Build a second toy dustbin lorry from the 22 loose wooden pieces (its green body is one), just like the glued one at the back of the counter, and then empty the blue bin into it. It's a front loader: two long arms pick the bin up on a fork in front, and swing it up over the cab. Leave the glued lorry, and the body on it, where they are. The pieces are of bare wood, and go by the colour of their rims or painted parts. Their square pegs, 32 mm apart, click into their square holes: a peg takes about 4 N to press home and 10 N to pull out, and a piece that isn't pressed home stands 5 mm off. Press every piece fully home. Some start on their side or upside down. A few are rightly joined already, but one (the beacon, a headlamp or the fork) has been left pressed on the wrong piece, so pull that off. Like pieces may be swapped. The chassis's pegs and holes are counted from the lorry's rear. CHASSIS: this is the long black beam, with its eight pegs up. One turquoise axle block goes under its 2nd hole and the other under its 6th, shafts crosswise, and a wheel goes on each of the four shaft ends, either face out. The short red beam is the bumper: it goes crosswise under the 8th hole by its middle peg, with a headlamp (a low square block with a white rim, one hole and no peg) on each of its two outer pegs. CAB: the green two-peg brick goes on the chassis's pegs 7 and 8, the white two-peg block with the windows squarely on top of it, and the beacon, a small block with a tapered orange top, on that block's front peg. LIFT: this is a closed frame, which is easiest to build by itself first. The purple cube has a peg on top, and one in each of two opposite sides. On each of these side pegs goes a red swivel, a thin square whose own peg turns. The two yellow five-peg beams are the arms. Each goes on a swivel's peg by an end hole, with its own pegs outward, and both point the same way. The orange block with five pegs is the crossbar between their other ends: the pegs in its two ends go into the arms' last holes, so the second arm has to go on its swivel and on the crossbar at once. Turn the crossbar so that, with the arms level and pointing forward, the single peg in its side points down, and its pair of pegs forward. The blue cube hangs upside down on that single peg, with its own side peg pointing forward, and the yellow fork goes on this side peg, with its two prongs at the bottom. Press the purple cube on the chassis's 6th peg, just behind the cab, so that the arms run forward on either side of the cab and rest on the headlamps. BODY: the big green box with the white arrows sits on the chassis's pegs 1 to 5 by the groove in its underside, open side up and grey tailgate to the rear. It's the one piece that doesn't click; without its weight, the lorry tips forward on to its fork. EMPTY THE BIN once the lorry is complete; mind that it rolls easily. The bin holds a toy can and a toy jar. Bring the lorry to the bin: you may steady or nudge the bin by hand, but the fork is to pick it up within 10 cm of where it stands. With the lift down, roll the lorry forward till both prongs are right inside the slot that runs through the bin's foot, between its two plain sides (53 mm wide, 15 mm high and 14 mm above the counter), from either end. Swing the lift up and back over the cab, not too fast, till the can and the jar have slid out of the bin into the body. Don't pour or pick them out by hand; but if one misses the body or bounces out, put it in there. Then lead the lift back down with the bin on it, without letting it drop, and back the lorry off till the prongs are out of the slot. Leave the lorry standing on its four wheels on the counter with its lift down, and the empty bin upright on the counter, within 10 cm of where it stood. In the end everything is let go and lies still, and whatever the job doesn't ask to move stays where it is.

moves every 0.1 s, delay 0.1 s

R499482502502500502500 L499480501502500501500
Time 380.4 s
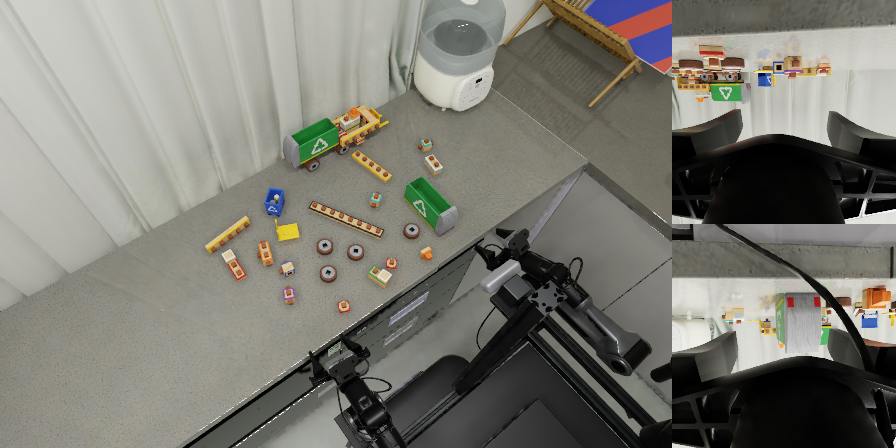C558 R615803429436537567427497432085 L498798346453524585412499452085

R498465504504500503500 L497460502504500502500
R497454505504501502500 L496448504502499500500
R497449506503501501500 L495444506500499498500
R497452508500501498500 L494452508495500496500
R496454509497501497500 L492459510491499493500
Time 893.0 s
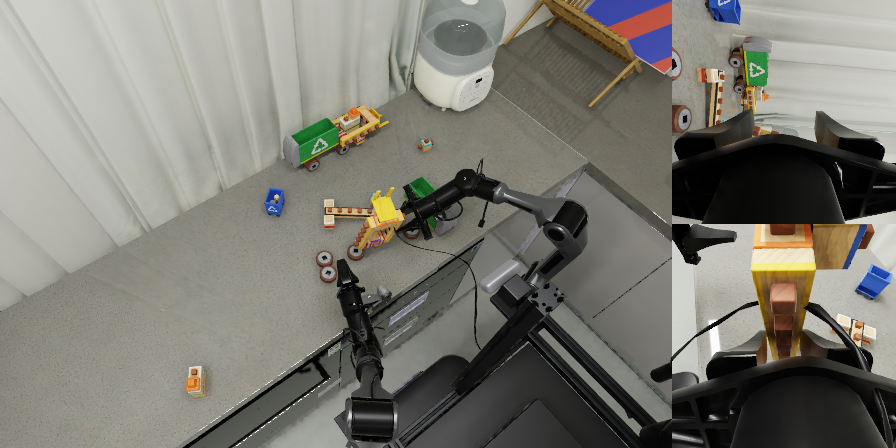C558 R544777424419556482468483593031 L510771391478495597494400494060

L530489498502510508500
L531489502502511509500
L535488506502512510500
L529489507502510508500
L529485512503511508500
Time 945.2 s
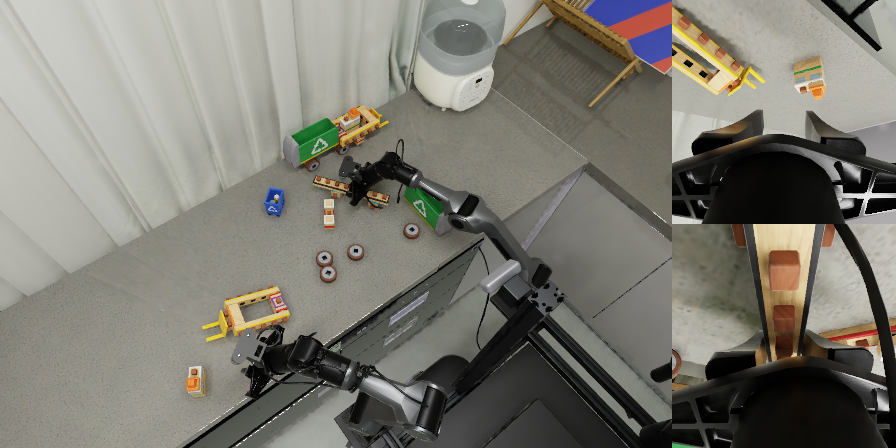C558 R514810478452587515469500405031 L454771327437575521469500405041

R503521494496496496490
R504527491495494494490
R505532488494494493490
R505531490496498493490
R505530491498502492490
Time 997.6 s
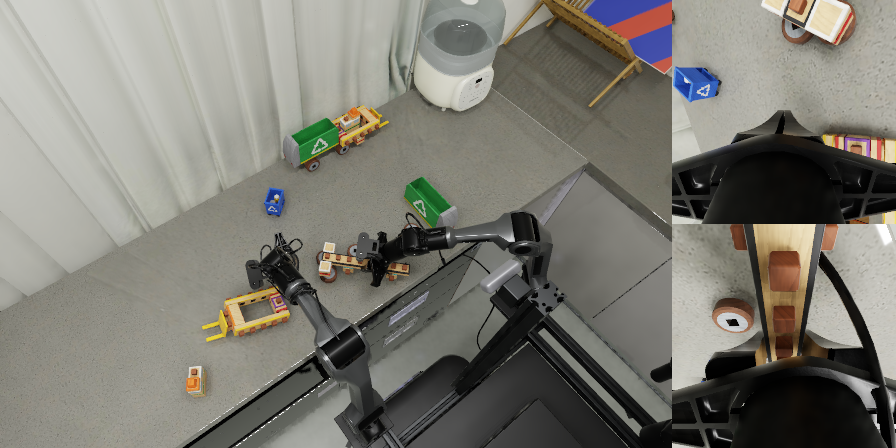C558 R524803407450586508485500401031 L472790401499587550528548417000

hold
R501489500 L508500488502497505540
R503477500499499500490 L516500475504493509540
R503478500 L515500478503494508540
R514478503498499501490 L519499483506496509532
R525479506497498500490 L523500486508498511518
R530482507497498500490 L524502486508499512506
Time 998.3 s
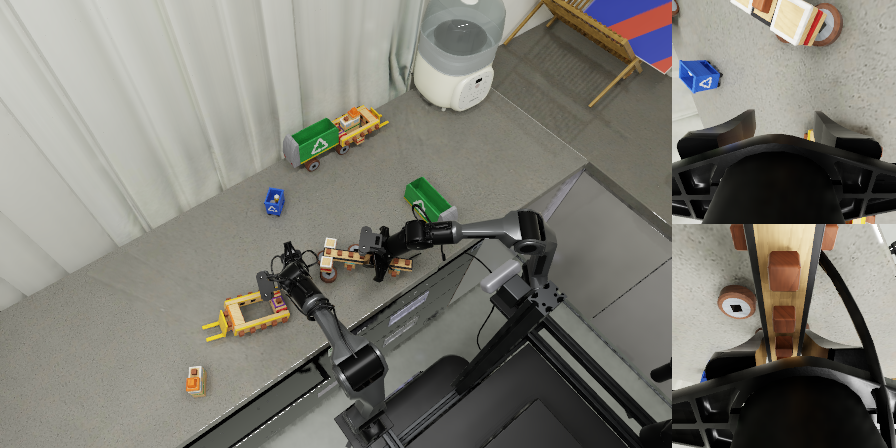C558 R527794408448585505487498401031 L479789393485582556527557423063

R535487508496498499490 L524501489509500511500
R539493507495498499490 L523500492511502511500
R540496507495497498490 L523500494512503511500
R541499507495497498490 L524500496513504511500
R541501507494496498490 L524500498513505511500
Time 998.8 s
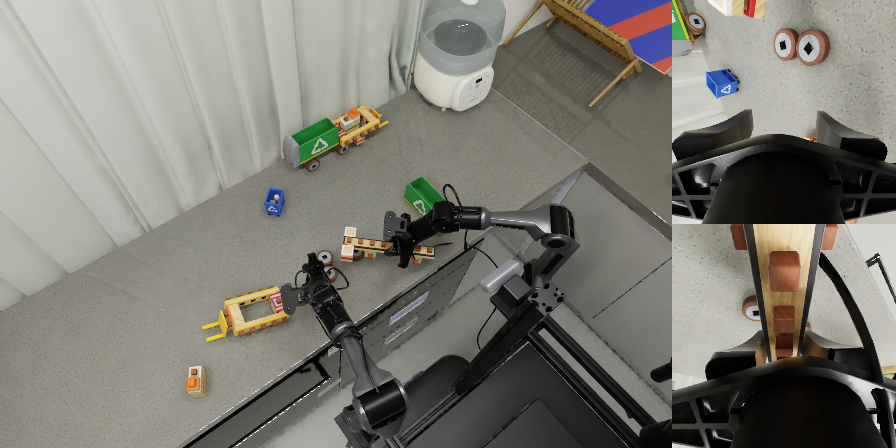C558 R543785413447585500490494401031 L491788388476570568516572432063

R537503505493497498490 L522500499513506510500
R522507501494498498490 L526499501515508509500
R509510497496499498490 L531498502518510509500
R502512496496500498490 L534497505520512508500
R500513496496500497490 L535495506521513507500
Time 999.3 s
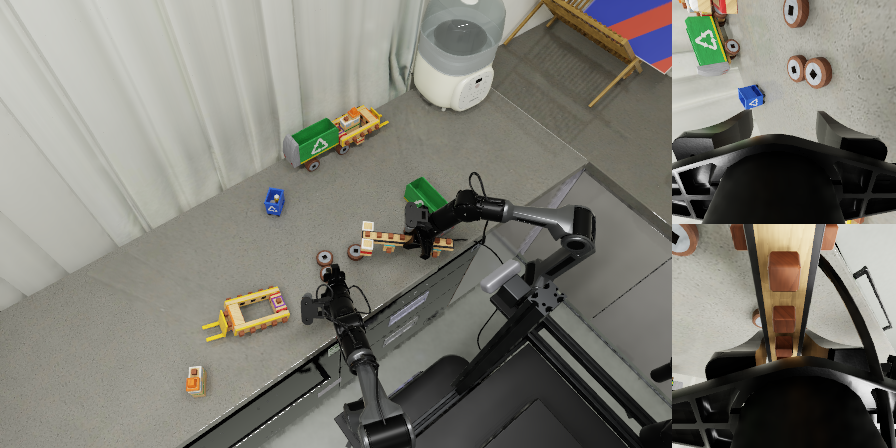C558 R552783415446584496493491401031 L503787386478551583502585448063

R499513496496500497490 L536494509521514505500
R499513496496500498490 L537493511520515503500
R499512497497500497490 L536493514519515500500
R498510499498501498490 L535493516517515499500
R498506500 L531495516514514499500
